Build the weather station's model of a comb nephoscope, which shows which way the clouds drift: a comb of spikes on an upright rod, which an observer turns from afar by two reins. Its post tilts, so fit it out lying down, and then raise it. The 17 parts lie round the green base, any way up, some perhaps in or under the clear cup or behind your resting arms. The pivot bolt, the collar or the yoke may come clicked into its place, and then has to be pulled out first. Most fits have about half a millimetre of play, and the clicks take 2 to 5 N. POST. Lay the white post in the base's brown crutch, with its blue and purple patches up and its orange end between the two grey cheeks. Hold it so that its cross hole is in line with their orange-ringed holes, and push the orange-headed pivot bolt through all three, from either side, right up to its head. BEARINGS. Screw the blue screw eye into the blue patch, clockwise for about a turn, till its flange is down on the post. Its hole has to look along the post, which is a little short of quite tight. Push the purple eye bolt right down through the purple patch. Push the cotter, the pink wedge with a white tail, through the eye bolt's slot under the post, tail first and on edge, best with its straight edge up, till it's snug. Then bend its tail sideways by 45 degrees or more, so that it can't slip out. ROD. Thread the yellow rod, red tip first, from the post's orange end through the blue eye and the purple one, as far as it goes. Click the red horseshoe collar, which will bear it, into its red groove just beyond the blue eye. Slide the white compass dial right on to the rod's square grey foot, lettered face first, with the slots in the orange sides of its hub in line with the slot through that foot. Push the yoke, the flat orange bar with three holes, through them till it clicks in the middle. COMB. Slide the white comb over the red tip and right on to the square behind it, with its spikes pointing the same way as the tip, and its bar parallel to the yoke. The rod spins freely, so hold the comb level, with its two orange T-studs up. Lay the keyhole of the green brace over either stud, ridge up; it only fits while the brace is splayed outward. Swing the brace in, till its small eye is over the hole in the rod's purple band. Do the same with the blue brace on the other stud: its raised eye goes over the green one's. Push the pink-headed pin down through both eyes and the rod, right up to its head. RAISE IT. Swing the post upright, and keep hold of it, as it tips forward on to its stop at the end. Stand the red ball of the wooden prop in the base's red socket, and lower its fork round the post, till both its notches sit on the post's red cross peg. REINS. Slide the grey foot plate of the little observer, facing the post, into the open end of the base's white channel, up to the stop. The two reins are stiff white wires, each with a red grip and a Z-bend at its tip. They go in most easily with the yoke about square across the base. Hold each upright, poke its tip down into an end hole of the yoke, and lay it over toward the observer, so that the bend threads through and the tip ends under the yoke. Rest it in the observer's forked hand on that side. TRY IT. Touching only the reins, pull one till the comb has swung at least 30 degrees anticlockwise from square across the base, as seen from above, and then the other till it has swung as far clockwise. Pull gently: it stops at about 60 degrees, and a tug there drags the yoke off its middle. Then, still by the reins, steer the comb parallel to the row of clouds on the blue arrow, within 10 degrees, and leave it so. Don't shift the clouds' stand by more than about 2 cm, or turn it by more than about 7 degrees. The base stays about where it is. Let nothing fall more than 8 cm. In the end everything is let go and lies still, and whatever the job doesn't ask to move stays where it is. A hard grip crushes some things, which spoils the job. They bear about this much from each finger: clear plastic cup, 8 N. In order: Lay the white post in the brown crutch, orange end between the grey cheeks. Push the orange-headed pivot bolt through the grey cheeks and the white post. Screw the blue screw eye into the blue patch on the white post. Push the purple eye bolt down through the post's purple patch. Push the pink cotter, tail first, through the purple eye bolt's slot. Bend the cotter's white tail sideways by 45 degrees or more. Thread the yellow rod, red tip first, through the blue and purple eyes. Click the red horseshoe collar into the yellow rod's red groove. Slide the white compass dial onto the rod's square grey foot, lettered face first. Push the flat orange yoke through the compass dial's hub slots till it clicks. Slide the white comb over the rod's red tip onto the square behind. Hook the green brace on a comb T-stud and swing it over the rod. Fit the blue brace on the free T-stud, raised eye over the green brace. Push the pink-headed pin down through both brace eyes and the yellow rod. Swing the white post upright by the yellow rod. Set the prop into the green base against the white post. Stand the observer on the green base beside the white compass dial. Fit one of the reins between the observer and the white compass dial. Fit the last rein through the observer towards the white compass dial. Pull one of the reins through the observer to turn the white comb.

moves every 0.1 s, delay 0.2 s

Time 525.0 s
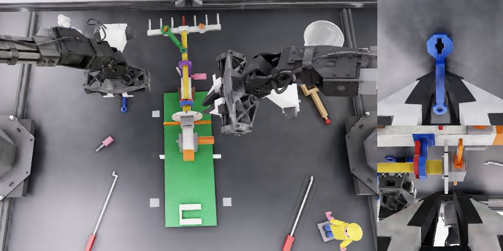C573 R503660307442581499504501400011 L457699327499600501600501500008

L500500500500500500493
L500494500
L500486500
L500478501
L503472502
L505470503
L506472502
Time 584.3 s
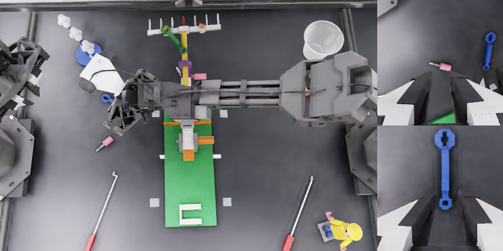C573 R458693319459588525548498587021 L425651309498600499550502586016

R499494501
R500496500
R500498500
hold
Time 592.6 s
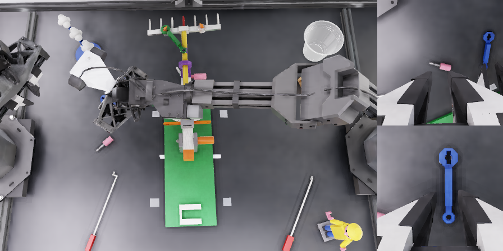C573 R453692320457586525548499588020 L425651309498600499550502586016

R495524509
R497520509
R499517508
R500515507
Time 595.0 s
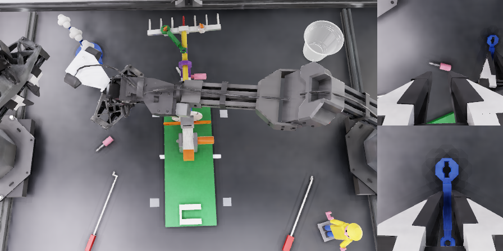C573 R451696323462589525549497587007 L425651309498600499550502586016

R496478497500500504493
R497483497
R499491498
R500497498
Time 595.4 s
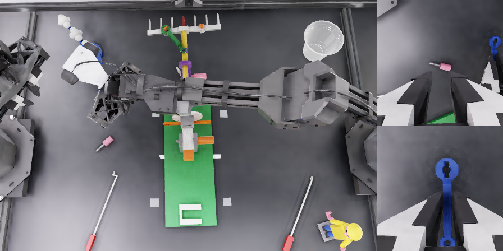C573 R450692323459588525549498587007 L425651309498600499550502586016

hold
hold
hold
hold
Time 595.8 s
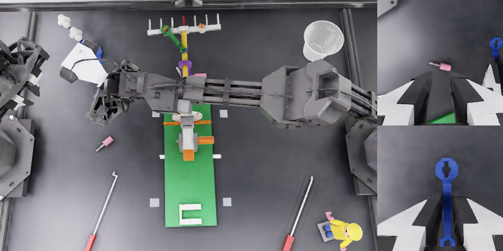C573 R450690323458587525549498587007 L425651309498600499550502586016

hold
R512499505501501494493
R525498511502502487493
R536497517502503482493
R540497519502503481493
R529497517502503487493
R530488522502504490493
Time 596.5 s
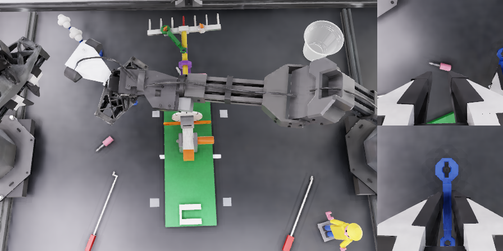C573 R458690325472592527550490586007 L425651309498600499550502586016

R535479526502506491493
R537466531502508496493
R536460535502510502493
R535458534502510507493
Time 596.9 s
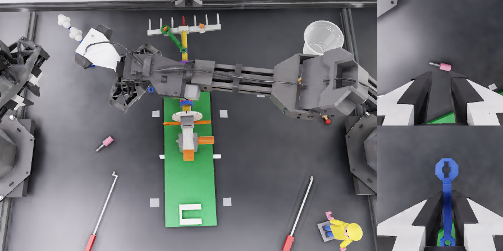C573 R469684331485594530553482583007 L425651309498600499550502586016

R534458530502511509493
R537462527502511510493
R541466525502511510493
R543481521502509507493
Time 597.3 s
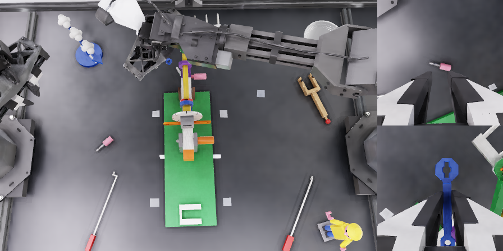C573 R480667342480592534564486575007 L425651309498600499550502586016

R543494517501508504493
R539503513501508502493
R534510511501507500493
R529515509500505498493
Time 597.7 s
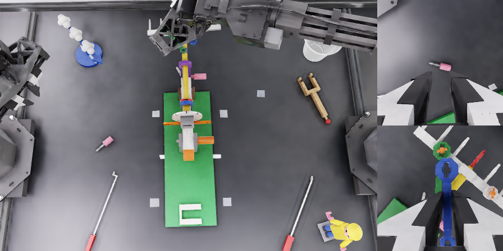C573 R494657349474589539573492567007 L425651309498600499550502586016

R524518508500504497493
R520517507500503497493
R517515506500503497493
R511513505499502497493
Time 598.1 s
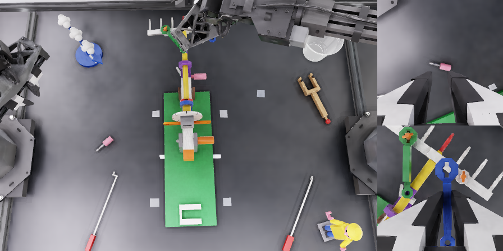C573 R504659351476588541577492563007 L425651309498600499550502586016

R506515504
R505517503
R504519503
R504519503
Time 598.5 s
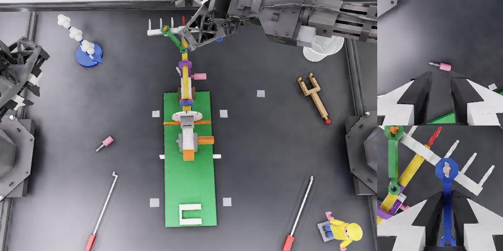C573 R507660352477588541578492562007 L425651309498600499550502586016

R504519504
R505519503500502497493
R504516503500502497493
R502514503
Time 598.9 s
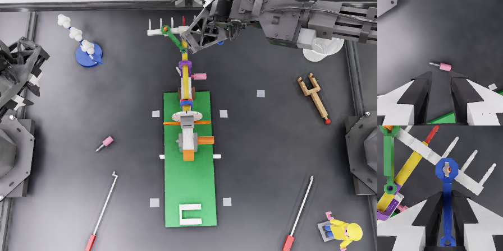C573 R508663352476588541578492562007 L425651309498600499550502586016

R502513502
R502512502
R501513501499500497493
R501512502
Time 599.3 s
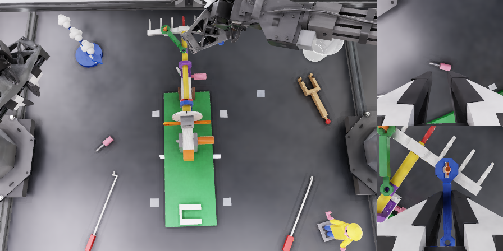C573 R508663352477588542579491561007 L425651309498600499550502586016

R501512502
R501510502
R501507501
R501504501
R500502500
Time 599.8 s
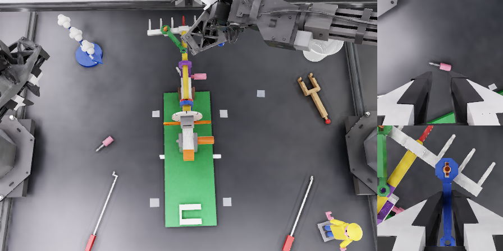C573 R508665352478588542579490561007 L425651309498600499550502586016

hold
hold
hold
hold
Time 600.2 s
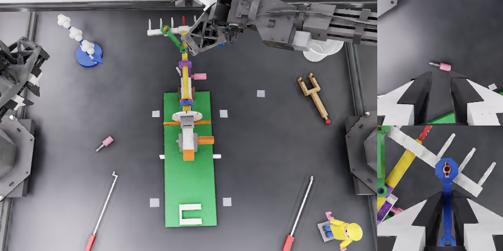C573 R509666353479588542579490561007 L425651309498600499550502586016

R500499500501500501493
R500499499502500501493
hold
R499497499
R499496499
R499496499
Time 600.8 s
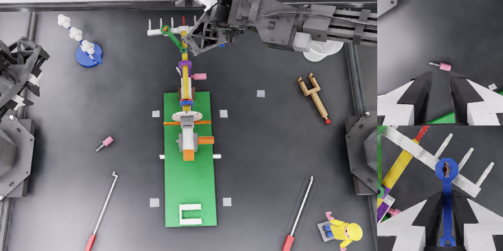C573 R509667353479588543579489561007 L425651309498600499550502586016

R499497499
R499497499
R499497498
R499498498
R499499498
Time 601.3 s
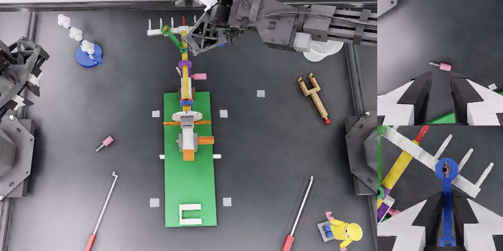C573 R509667353479588543579489560007 L425651309498600499550502586016

hold
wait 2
R501504501500500505493
R502508501500500509493
R502507502500500507493
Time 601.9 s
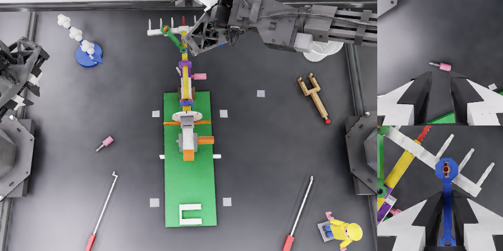C573 R509666352478587543579490561007 L425651309498600499550502586016

R503506504500501503493
R505505505
R506504505
R504503503
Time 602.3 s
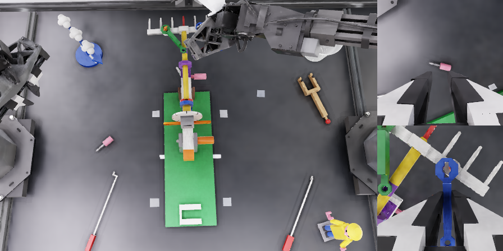C573 R508668351471586543579496562007 L425651309498600499550502586016

R502503502
R501503503
R500503504
R501503505
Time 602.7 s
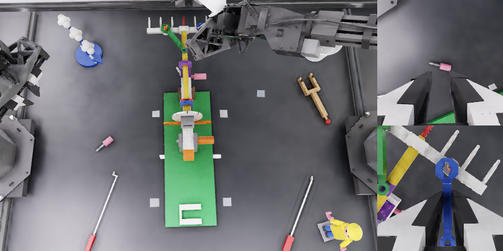C573 R509669351471586543579496561007 L425651309498600499550502586016

R501504507
R503505506
R504505505
R503506503
R503506502
R501506502
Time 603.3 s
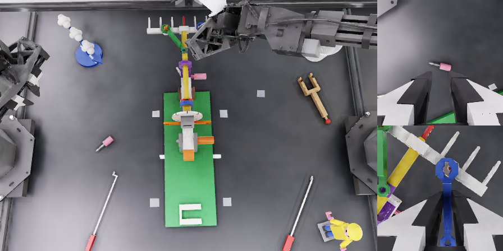C573 R509669352471585543579496561007 L425651309498600499550502586016

R500506502
R501505503
R502506504
R503507504
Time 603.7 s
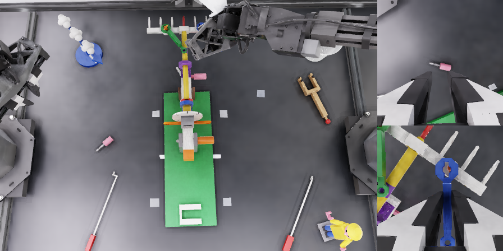C573 R509669352471585544579496561007 L425651309498600499550502586016

R502507504
R502507503
R502507503
R503507503
R503507503
R503507503
R502506503
R501503502
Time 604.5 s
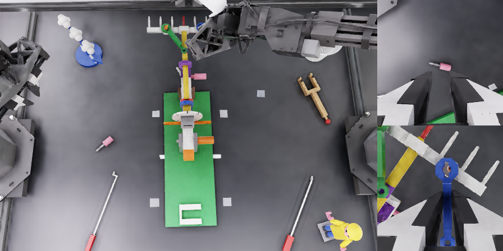C573 R509670352471585543579496561007 L425651309498600499550502586016

hold
hold
hold
hold
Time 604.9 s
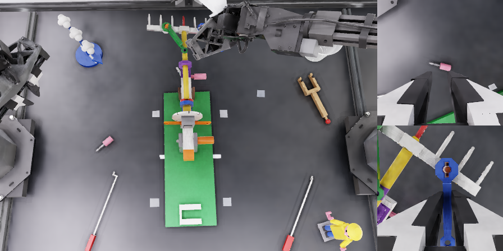C573 R509671353472586543580496560007 L425651309498600499550502586016

R500502500500499505493
R501505501500500511493
R501505501499500515493
R500500500499500517493
R500497500500500511493
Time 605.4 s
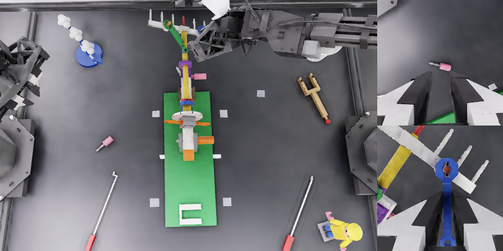C573 R509674353466584542579501561007 L425651309498600499550502586016

R500496499500500506493
R500494499
R500494499
R500493500
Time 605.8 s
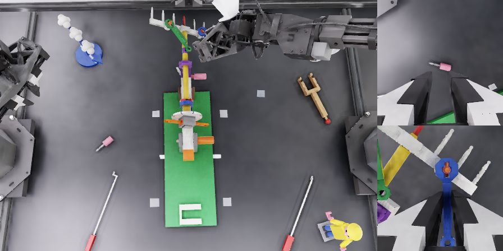C573 R509676353457581541579510561007 L425651309498600499550502586016

R499492499
R500494499
R500497500
hold
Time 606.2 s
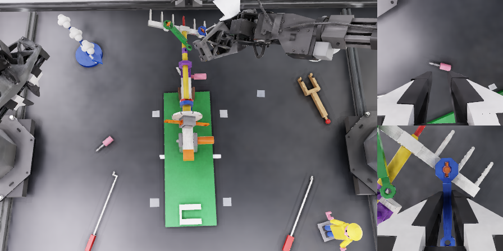C573 R509675353456580541578511561007 L425651309498600499550502586016

hold
hold
R500500500500501508493
R501501500499502516493
R502501500499502512493
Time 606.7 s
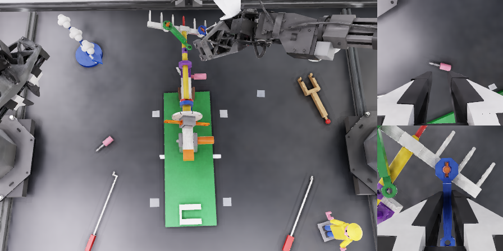C573 R509674353455579542578513561007 L425651309498600499550502586016

R501501500500500505493
hold
hold
hold
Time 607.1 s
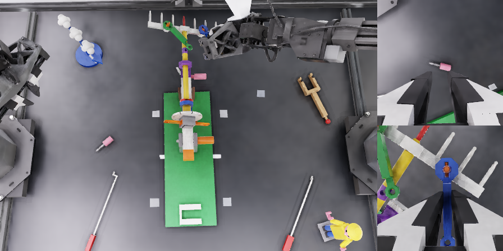C573 R510674352446573542577523559007 L425651309498600499550502586016

hold
R501503500
R501504499
R500505498
R500505497
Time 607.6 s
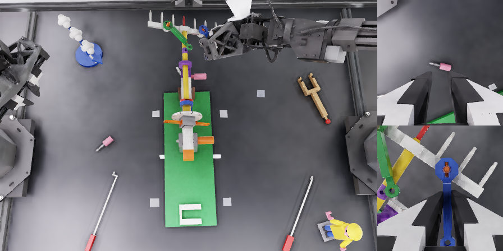C573 R510674352446573542577523559007 L425651309498600499550502586016

R499505499
R499505499
R499504500
R501506500
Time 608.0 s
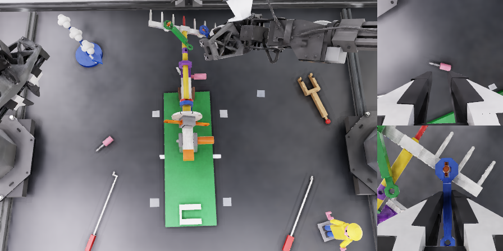C573 R510674353446573542577523559007 L425651309498600499550502586016

R501506499
R501506498
R500505498
R499505498
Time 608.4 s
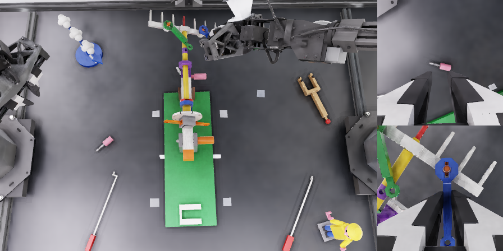C573 R510675352446573542577523559007 L425651309498600499550502586016

R499505500
R498504500
R500505500
R501506501
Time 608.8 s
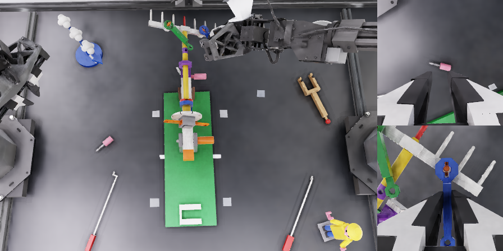C573 R510675352446573542577523559007 L425651309498600499550502586016

R500505500
R498505498
R499506499
R500506499
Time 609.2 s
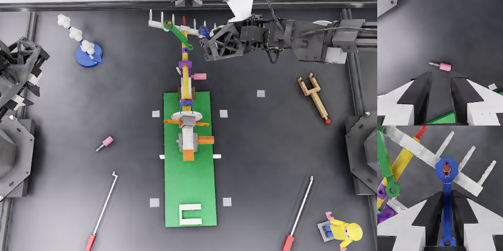C573 R510675352446573542577524559007 L425651309498600499550502586016

R499505499
R499506499
R500506499
R500505500
R499503499
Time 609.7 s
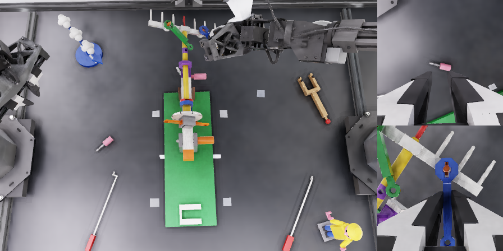C573 R510675352446573542577523559007 L425651309498600499550502586016

R499502499
hold
hold
hold
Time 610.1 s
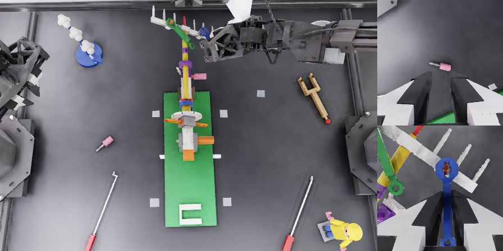C573 R510676352447574542578523559007 L425651309498600499550502586016

hold
hold
hold
hold
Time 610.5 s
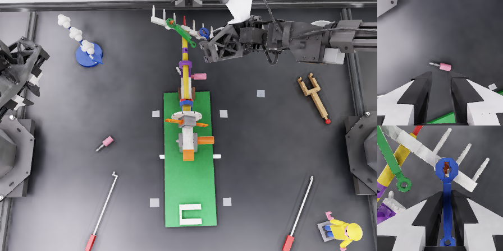C573 R510676352447574542578523559007 L425651309498600499550502586016

hold
R498498501
R498497502
R499499501
R500501500
hold
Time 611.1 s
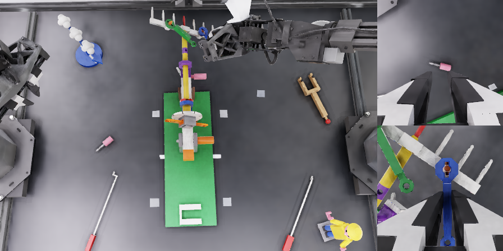C573 R510676352446573542577523559007 L425651309498600499550502586016

hold
R500501500
hold
hold
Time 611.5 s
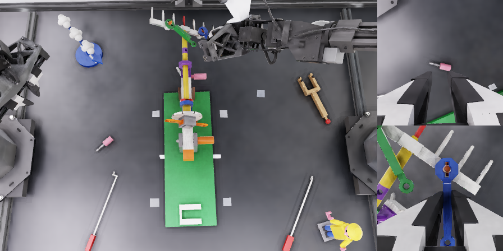C573 R509676352447573542577523559007 L425651309498600499550502586016

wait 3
R501500501500500505493
R501500502500500511493
R504501502498498512493
R507501503499497507493
R507500504
R506499503
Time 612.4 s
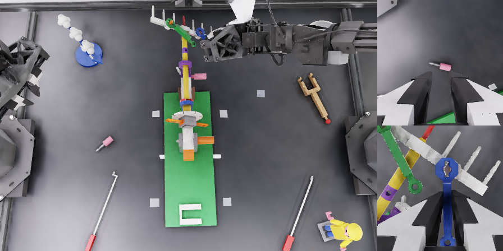C573 R508676352438568539573533560007 L425651309498600499550502586016

R506499502
R505499502
R506499502
R505498502
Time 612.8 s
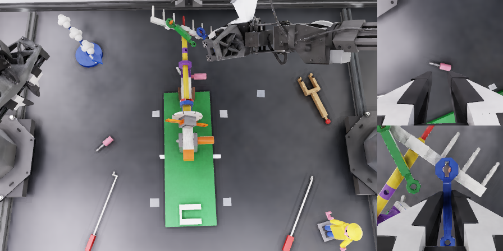C573 R508676352436567539572534561007 L425651309498600499550502586016

R502498501
hold
hold
hold
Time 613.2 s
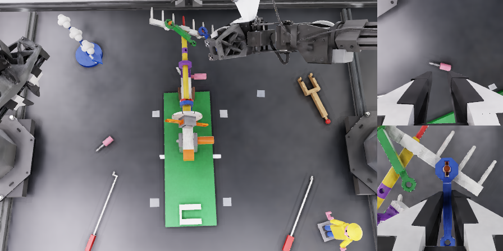C573 R510676353437567539573534560007 L425651309498600499550502586016

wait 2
R501501500499499502493
R501502501501501503493
R500502500501499503493
R500504500503502504493
R499504498502503503493
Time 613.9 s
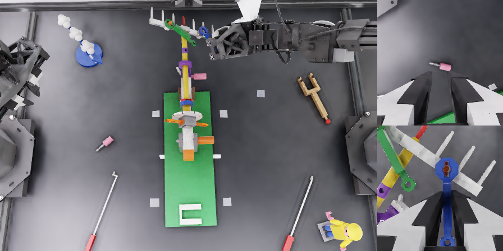C573 R510676353435566538571535561007 L425651309498600499550502586016

R499505497500504502493
R498505497498504502493
R496505496497503501493
R497505497
